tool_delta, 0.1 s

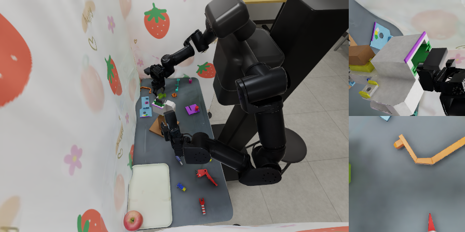R -114 920 835, 0 100 -1, 73 1 68, 52. L -43 737 450, -30 52 80, 94 0 35, 24. Camera 956, 0 83 56, 100 0 0

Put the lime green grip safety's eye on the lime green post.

R502501506500500500499 L500500500500500500500
